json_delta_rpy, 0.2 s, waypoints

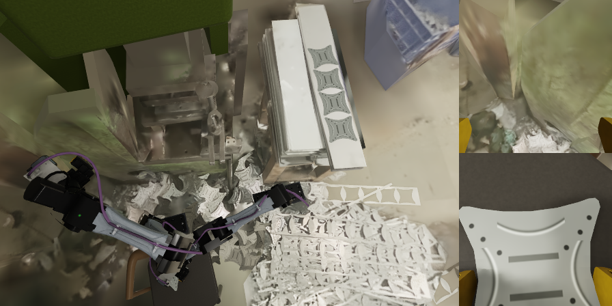R -193 309 388, -42 44 -80, 72 69 0, 83. L 211 433 1016, 73 45 -50, 52 -85 -1, 93. Camera -92 -11 1748, 30 -8 -95, -26 -97 0

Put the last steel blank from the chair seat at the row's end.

{"right": {"position": {"x": -3.3, "y": 19.3, "z": 30.0}, "rotation": {"roll": 2.1, "pitch": 0.2, "yaw": -0.5}, "grip": 0.78}, "left": {"position": {"x": 0.8, "y": 0.4, "z": 0.7}, "rotation": {"roll": -0.1, "pitch": 0.2, "yaw": 0.1}}}
